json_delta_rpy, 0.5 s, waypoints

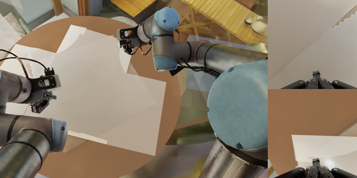R 710 -227 77, 43 21 -88, -75 62 -22, 0. L 550 117 74, 18 -36 -91, 82 -46 35, 1. Camera 217 52 751, 36 -31 -88, -36 -91 18

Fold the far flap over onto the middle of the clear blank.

{"right": {"position": {"x": 12.3, "y": -14.5, "z": -2.8}, "rotation": {"roll": 1.1, "pitch": 12.7, "yaw": -16.0}}, "left": {"position": {"x": 3.9, "y": -2.7, "z": -20.9}, "grip": 0.00}}
